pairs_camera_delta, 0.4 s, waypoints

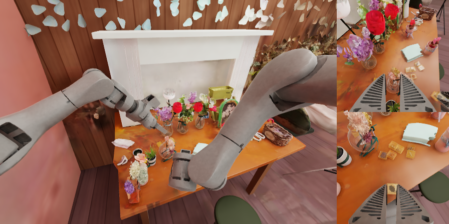R 65 325 639, 7 52 85, 98 11 -15, 25. L -32 92 719, 47 47 75, 62 43 -66, 37. Base. Camera 681, 0 -84 -54

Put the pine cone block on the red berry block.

R: position x=+2 y=+4 z=+6 rotation rx=-0.3 ry=+0.5 rz=-0.4 grip=-4 | L: position x=+0 y=+0 z=+0 grip=+1 | base forward=+0 left=+0 turn_left=+0.0
